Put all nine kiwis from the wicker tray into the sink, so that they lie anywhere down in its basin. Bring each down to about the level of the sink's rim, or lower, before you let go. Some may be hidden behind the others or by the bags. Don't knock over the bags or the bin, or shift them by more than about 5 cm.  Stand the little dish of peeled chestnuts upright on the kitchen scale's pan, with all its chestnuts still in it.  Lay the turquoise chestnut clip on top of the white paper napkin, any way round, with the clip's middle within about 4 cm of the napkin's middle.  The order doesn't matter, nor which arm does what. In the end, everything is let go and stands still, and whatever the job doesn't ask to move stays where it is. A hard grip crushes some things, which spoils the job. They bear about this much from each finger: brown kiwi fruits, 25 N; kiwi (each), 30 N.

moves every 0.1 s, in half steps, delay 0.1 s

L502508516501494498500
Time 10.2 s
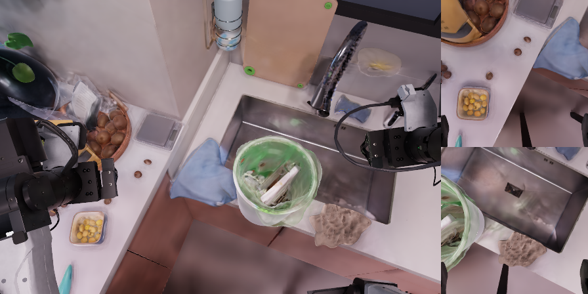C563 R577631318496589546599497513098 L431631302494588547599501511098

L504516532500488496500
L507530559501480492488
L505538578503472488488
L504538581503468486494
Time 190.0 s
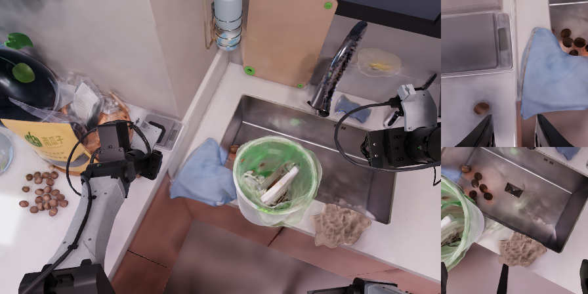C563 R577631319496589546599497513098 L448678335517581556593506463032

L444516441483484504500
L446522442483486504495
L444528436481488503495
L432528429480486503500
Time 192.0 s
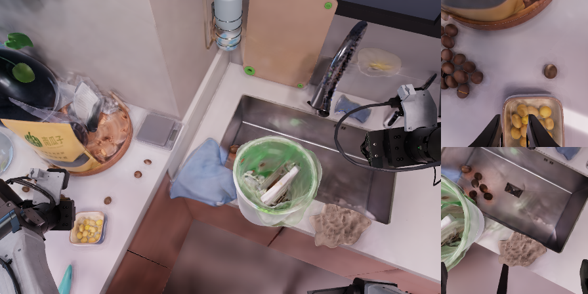C563 R577631319496589546599497513098 L398674299488587548599513501019

L482552471489500489500
L488548476489500489500
L493546480491502490500
L494542483491502490500
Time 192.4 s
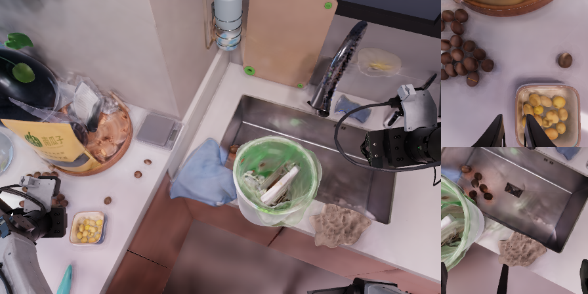C563 R577631319496589546599497513098 L394676295487588546599513504017

L494542483492500488500
L493542484492500488500
L493540484492500488500
L498538488494500489500
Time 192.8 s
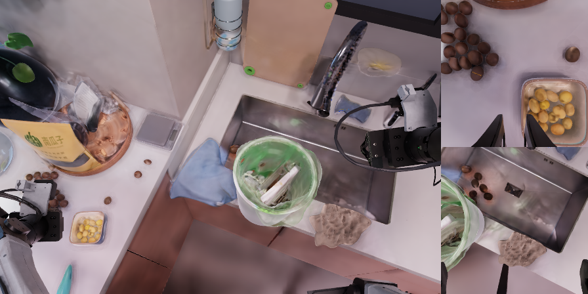C563 R577631319496589546599497513098 L391677293486588545599513505017

L503534493493502491500
L506532496495502491500
L505532498495502491500
L506532496494502489500
L506532496494502489500
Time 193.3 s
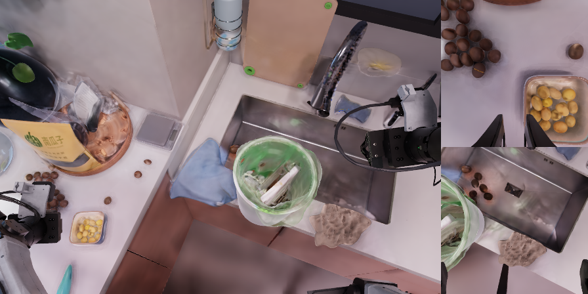C563 R577631319496589546599497513098 L391678293487588545599512505017

L506528496495502491500
L506518496496500494500
L505510498
L505508498
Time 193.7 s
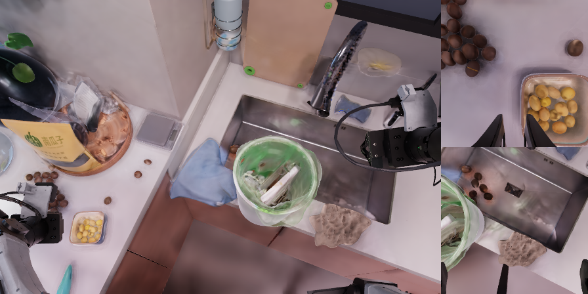C563 R577631319496589546599497513098 L391681293489589543599510504017

L505508498
L503506497
L503506497
L503504497
hold
